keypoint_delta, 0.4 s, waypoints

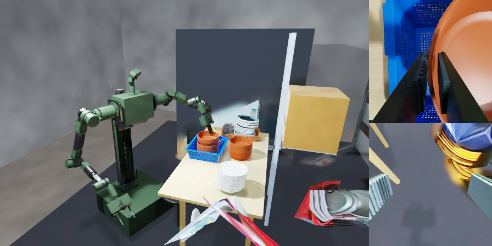R -368 1124 1254, 54 68 -49, -69 3 -73, 86. L 216 740 1814, 37 91 -17, -38 -2 -93, 11. Base. Head 36 34. Camera 888, 0 34 94, 100 0 0

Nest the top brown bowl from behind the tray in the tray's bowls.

R500500500500500500500501500 L500507501503501509495500490 B500500500
